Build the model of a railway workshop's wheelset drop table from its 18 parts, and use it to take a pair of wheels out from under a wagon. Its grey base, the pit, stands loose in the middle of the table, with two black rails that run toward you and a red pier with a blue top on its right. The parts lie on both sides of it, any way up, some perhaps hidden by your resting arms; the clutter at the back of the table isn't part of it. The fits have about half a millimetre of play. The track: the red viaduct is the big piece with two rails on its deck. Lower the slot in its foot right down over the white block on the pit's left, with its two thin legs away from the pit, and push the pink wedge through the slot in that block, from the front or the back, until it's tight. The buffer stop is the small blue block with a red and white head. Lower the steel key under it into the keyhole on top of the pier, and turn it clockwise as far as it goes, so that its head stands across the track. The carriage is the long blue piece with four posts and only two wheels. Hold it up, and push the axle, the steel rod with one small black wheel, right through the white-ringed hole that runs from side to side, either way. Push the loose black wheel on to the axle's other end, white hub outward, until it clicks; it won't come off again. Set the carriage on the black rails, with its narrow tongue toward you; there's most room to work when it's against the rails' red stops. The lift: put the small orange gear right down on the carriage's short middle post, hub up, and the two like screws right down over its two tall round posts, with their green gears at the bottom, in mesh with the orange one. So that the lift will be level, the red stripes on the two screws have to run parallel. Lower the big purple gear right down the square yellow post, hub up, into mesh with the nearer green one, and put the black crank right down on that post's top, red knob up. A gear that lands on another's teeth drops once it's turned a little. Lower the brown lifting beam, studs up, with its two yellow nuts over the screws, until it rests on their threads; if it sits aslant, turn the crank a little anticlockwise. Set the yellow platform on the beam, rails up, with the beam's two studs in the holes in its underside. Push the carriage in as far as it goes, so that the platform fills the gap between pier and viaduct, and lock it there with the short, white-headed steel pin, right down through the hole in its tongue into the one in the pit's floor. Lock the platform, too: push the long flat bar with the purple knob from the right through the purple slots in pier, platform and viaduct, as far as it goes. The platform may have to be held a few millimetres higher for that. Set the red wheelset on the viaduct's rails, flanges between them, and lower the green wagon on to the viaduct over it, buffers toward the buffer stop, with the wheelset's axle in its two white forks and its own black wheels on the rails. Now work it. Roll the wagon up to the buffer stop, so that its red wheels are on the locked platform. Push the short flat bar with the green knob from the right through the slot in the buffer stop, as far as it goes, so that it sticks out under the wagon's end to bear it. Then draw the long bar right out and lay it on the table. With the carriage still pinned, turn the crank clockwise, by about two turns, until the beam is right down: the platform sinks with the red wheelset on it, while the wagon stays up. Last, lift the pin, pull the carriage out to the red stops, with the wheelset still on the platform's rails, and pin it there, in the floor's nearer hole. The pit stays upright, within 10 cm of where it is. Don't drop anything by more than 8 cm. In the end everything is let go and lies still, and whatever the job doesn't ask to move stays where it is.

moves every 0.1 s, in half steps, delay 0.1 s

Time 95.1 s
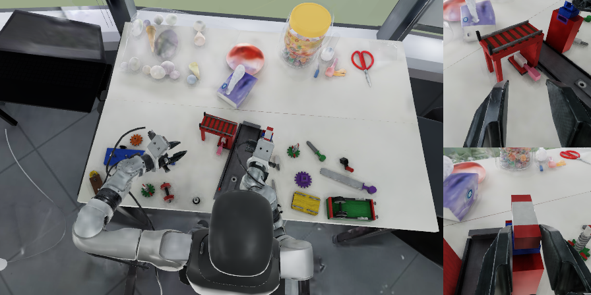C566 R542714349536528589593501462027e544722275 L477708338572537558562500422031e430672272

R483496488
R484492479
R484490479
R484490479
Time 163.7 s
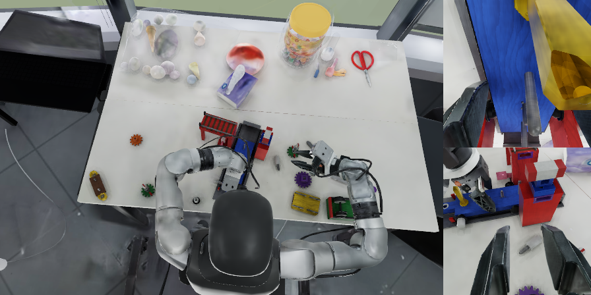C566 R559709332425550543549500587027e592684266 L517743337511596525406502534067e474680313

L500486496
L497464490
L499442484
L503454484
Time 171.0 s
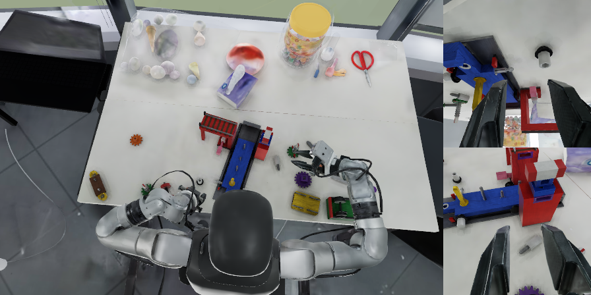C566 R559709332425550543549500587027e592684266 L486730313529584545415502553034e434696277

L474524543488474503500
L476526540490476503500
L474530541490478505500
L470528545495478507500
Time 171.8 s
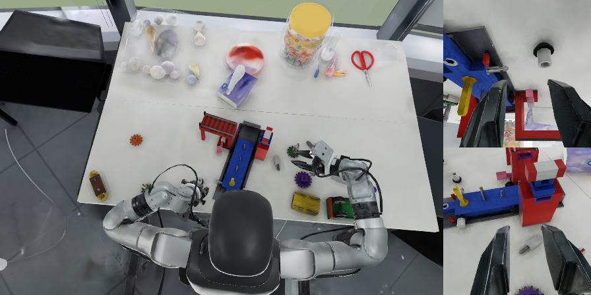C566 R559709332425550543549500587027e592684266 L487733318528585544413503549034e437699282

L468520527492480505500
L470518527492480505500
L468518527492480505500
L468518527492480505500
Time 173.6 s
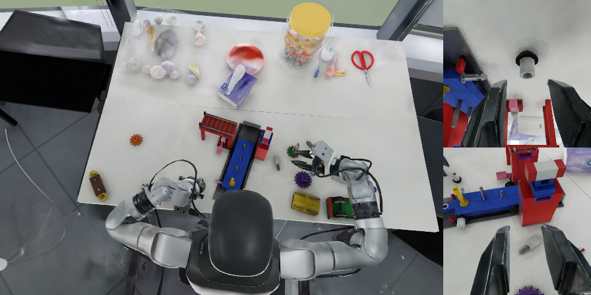C566 R559709332425550543549500587027e592684266 L484737322522588543409503541034e438701282

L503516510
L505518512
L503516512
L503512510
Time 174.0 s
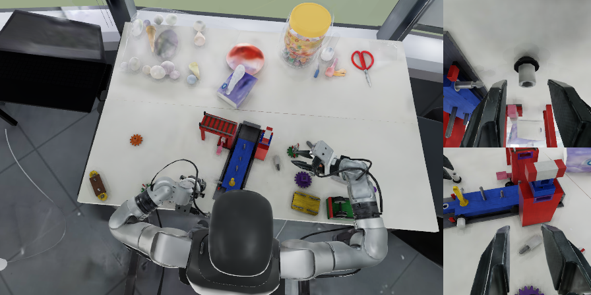C566 R559709332425550543549500587027e592684266 L484740323522588543409503541034e439702282

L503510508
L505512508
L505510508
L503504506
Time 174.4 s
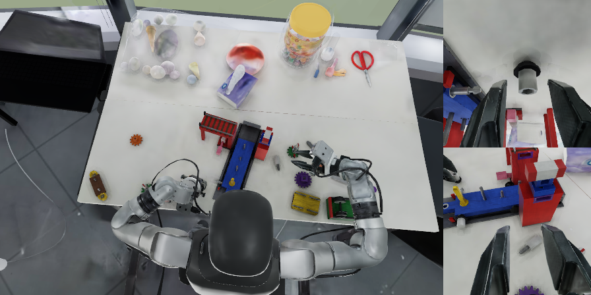C566 R559709332425550543549500587027e592684266 L485743324522588543409503541034e440704282

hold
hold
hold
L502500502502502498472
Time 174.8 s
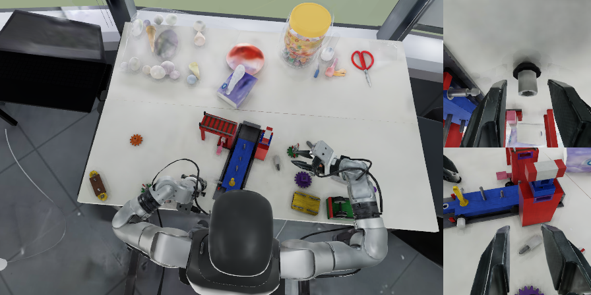C566 R559709332425550543549500587027e592684266 L485743325522588543409502541034e440704282

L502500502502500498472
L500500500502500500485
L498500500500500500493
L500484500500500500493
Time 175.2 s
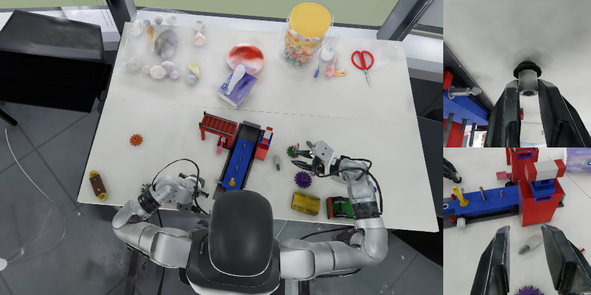C566 R559709332425550543549500587027e592684266 L485743325522587544409503541014e440704283

L500468498500500500493
L502450496
L504442496
L506460495
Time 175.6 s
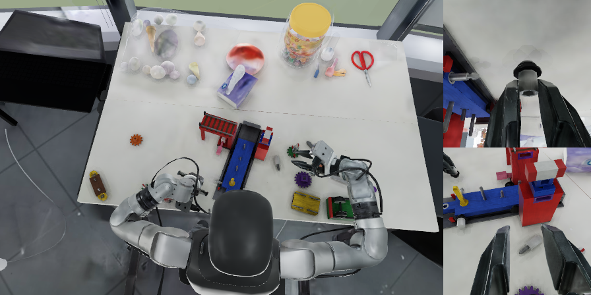C566 R559709332425550543549500587027e592684266 L484737326521587545409501541014e440701284

L505482493
L502496496
hold
hold
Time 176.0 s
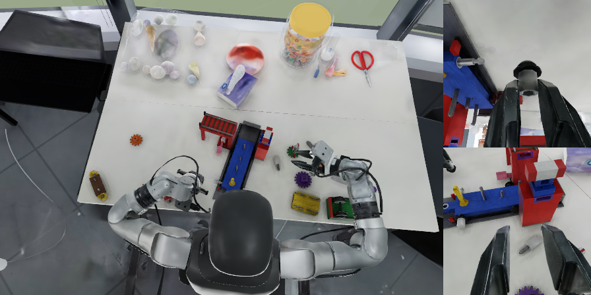C566 R559709332425550543549500587027e592684266 L485734325522587544409502541014e439699286

hold
hold
hold
hold
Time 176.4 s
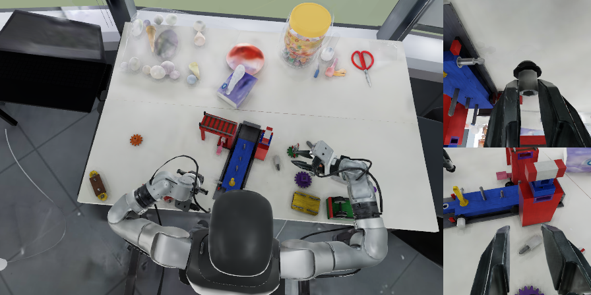C566 R559709332425550543549500587027e592684265 L485734325522587544409502541014e439699286

R485516489498496496507 L498498504494496497490
R468532477495494492507 L495498507487492493490
R453546464495490486500 L491498509483486490490
R448550461495490484500 L491498509479484486490
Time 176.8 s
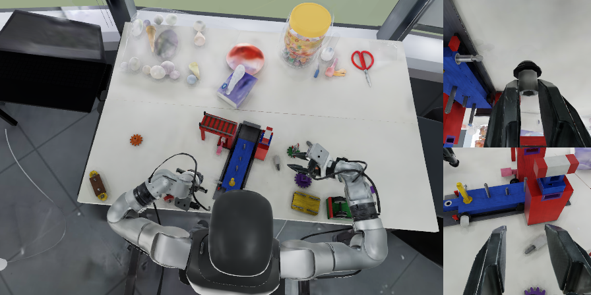C566 R556712330425553540547501588033e592685265 L484733326523588541408506539014e439698286

R446550459495488484500 L493496511479484486490
R463534473497492490500 L495498507485488489490
R463538473495492490500 L496500504485490489490
R459546468495492488500 L497500506483488488490
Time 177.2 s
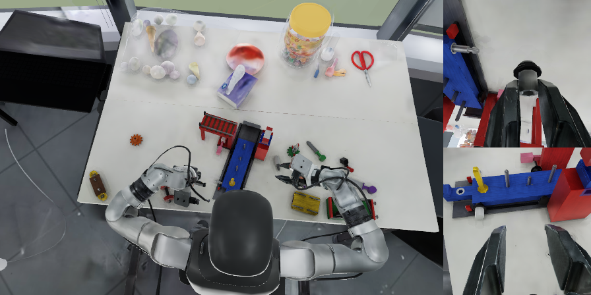C566 R548719324427559534542500591033e592685263 L483733327526591533406516530014e438696287

R446554459493490487500 L495500509479484486490
R463538469495494490500 L496500504485490491490
R463538469495492490500 L496502502485490491490
R459544468495492488500 L496500502483488490490
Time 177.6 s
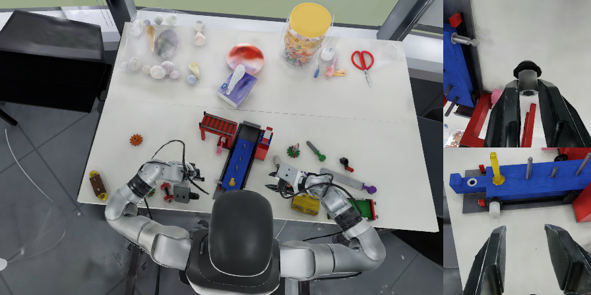C566 R541726318429564530539500592033e592688264 L482733328529592527405524521014e438695288

R446554459493488487500 L496500504479484486490
R465538469495492488500 L498500502485490491490
R466540481495494490500 L498502504481488488490
R461546490497496494500 L499502506474482484490
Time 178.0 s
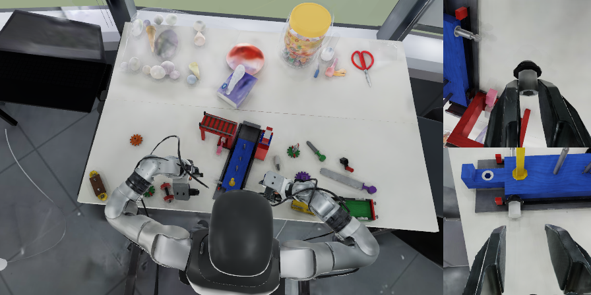C566 R534732314432569524534501594033e591692266 L481733328533592520406532511014e438694289

R469536493498496496500 L499502506468478481490
R489522491 L500502504466476479490
R500508496 L502504504466476479490
R498504498 L504504502466476477490
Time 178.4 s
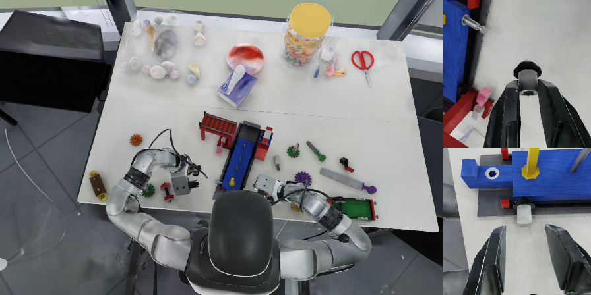C566 R530737313433571523533501594033e589696268 L481734329541591509409541492014e439693291

R496504498 L504504502468478477490
R496504498 L506504501468478479490
L508506501468478479490
L508506501468476479490
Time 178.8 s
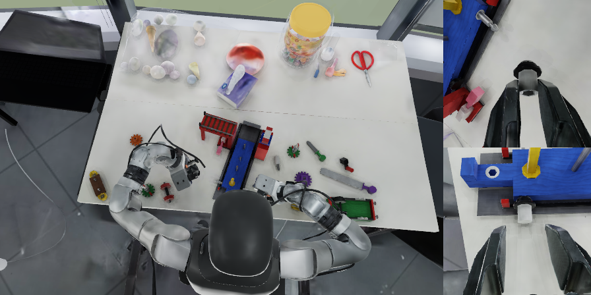C566 R530738313433571522533501594033e589696268 L482735328551586498417549471014e441694292

L510506501468476477490
L510504501468476477490
L512506499468476479490e509502509
L512506499468476479490e507502507
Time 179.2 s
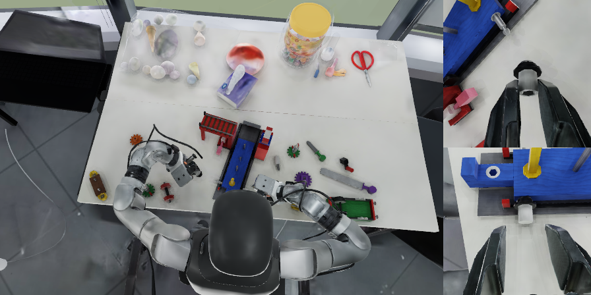C566 R529738313433571522533501595033e589696269 L484737327562578490429550450014e443696293

L514508499468476479490
L516508499468476479490
L518510496468476479490
L516514495466476479490
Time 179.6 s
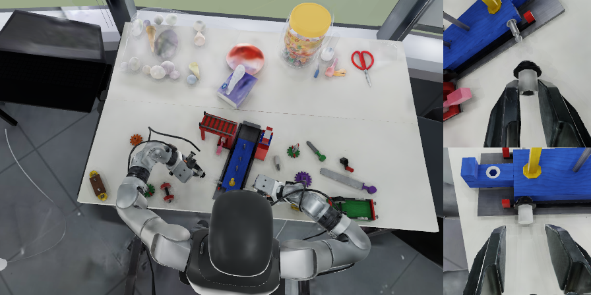C566 R529738313433571522533501595033e589696269 L487739326573567486444547432014e444697294

L515514493468476479490
L516512495472478482490
L512510495479484488490
L512508497483486488490
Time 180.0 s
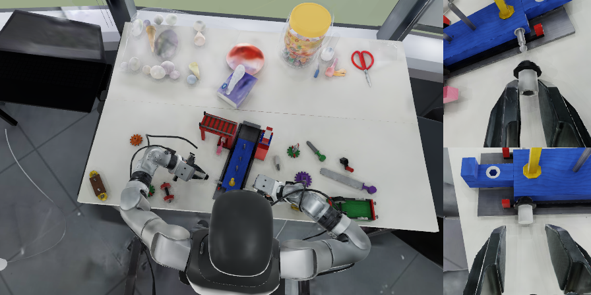C566 R529738313433571522533501595033e589696269 L490741324581556485459538418014e445701293

L512510495483488490490
L514510495483488490490e502504500
L514510495483488490490e502502500
L508508495489492493490
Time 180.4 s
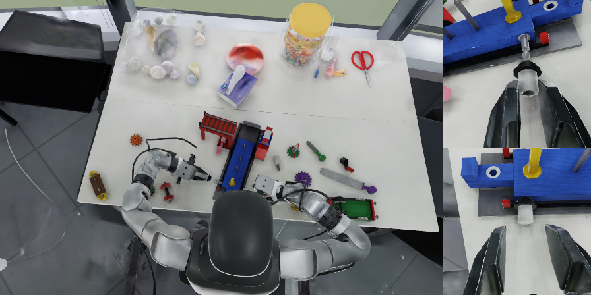C566 R529738313433571522533501595033e589696269 L492742323586549486467532411014e446703292

L504502500496494496490
hold
hold
hold
